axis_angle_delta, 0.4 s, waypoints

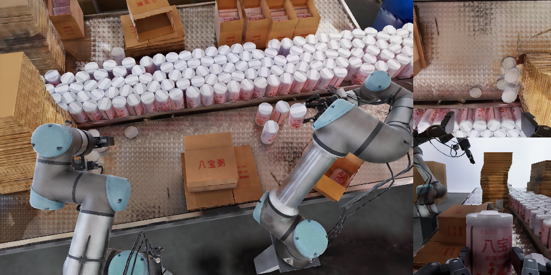R 484 -434 214, -5 97 -25, 100 5 1, 59. L 372 360 404, 43 0 -90, 2 100 1, 87. Camera -116 70 1254, 47 -8 -88, -16 -99 0

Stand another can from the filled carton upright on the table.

right position: 1.6 0.7 -12.8; rotation: 0.96 0.04 -0.26 13.7; gripper: 2.1
